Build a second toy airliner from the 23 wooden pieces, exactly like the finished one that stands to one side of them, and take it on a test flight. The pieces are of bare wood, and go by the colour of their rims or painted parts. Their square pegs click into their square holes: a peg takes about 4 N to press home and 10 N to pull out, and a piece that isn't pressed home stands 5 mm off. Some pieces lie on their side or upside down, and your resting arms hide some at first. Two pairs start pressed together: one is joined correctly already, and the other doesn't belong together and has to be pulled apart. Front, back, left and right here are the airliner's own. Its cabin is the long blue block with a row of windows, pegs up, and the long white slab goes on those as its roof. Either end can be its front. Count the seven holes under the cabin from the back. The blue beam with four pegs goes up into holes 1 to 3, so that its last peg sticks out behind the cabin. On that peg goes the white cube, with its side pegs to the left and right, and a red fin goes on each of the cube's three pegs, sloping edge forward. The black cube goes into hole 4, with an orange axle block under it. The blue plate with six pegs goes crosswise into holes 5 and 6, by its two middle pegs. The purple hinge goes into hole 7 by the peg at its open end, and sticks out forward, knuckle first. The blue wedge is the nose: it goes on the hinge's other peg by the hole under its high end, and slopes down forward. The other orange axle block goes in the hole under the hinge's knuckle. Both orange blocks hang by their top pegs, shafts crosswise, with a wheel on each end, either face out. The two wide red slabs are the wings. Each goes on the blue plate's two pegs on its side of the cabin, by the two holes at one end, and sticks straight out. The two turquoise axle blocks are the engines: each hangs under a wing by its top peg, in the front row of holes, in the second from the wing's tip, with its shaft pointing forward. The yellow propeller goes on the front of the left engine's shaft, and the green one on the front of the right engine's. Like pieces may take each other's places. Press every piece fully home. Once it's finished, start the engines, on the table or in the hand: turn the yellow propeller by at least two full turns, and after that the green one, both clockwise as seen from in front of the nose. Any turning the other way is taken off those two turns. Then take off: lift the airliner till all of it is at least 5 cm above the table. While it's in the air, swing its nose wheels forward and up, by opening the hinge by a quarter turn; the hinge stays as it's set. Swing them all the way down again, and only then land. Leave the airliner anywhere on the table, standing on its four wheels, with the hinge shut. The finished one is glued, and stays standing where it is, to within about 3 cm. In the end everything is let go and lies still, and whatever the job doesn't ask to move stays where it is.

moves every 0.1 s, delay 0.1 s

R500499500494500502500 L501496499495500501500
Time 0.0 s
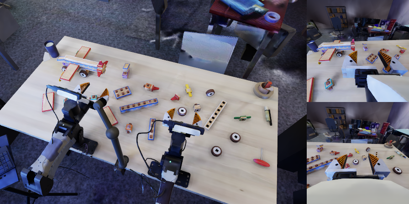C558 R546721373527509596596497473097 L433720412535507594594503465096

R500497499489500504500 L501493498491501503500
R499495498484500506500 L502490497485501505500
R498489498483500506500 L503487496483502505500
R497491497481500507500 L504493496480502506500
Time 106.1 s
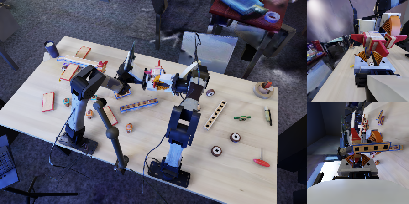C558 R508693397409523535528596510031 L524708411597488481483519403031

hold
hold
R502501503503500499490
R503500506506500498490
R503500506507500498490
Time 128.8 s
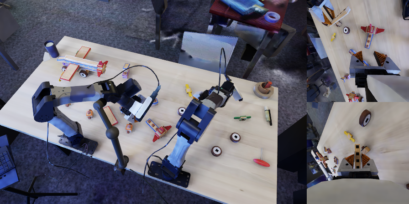C558 R564742400466580549556559442031 L495731377552585507446540426056

R446477486496504529490 L541468511500501462500
R447476485495504529490 L540465512500502462500
R448476485494504529490 L539461513501502461500
R449475484493505530490 L536459513502503461500
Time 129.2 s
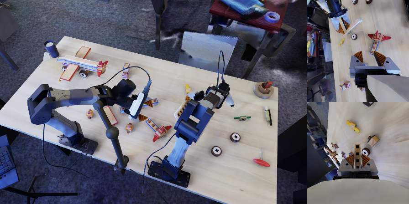C558 R552739398451573547540567437031 L502730380573568506459550424056

R449475483492505531490 L532457512503503461500
R449474483491505531490 L528457511503503462500
R450473483490505531490 L525459509502504463500
R452472484489505530490 L521464506502504466500
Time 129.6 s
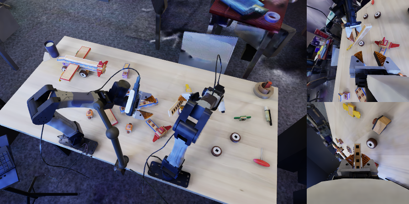C558 R540736395437564545521569431031 L508726383589545506475559423056

R457473484489505529490 L517466504502505469500
R465475486491504525490 L513465502502504473500
R475478488494503519490 L513466501502504474500
R482481491496502514490 L512470498501505474500
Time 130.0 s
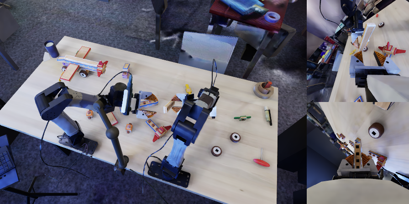C558 R530733392427554542506566425031 L512724384597526503486561422056

R487483492497502510490 L513476497500504478500
R488484492498501509490 L512478497501503482500
R488485492498501508490 L512474497502502484500
R488485492498501508490 L511476497503502486500
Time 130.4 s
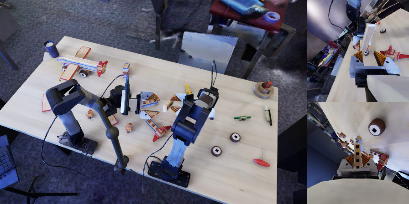C558 R529731392425552542502565424031 L515724384599513501493560421056

R490488493498501507490 L512481496502502488500
R493492495498501505490 L513482496502502490500
R496497497499500503490 L513481497502502490500
R499500498 L511479499503501490500
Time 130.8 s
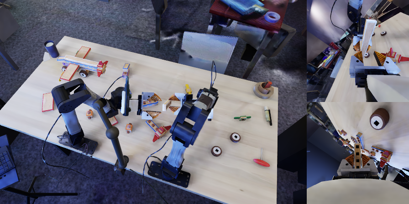C558 R527728391423548542498564423031 L517723383600509499494560420056

L508480500503501491500
L506482500503501492500
L505483500503500493500
R501501501 L505484500503500493500
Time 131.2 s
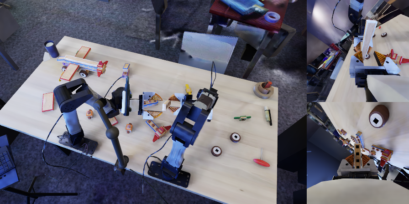C558 R526728390422547542497563423031 L518722383600506499495560420056

L505484500503500493500
L504486501502500494500
L503489501502500496500
L501493501
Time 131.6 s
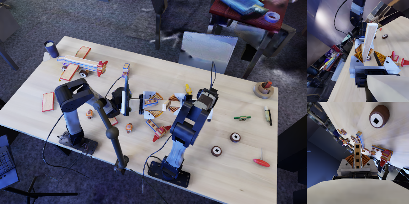C558 R526728390422547542498564423031 L519720383600502498497561421056

L500497500
hold
hold
hold
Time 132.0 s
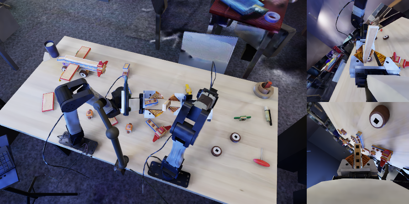C558 R526728390422547542498564423031 L520718383600500498498562422056

hold
L503501499
L507501499500500499500
L509501499
L510502501
L509502503
L509500503
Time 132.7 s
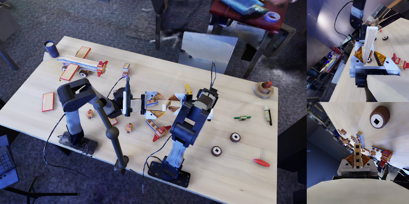C558 R526728390422547542498564423031 L522718382600500497497563422056

L507501503
L504502503
L502502503
L502502503
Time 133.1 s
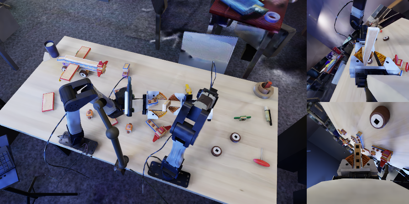C558 R526728390422547542498564423031 L524718382600499497498563422056

L502502503
L501502502
hold
hold
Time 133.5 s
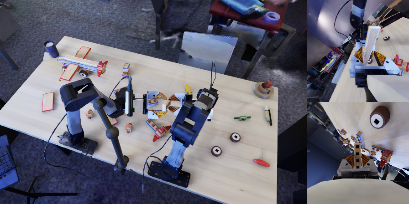C558 R526728390422547542498564423031 L524719382600500498498562422056

hold
hold
L500500500500501500460
L500500500500501500460
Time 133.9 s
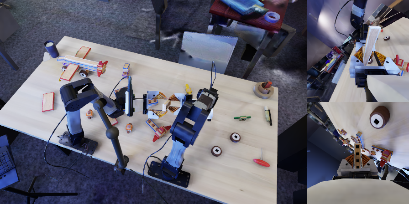C558 R526728390423547542498564423031 L524719382600499498499562422048

L500500500500501500461
L500500500500500500470
L500500501500500500470
L500500501500500500470
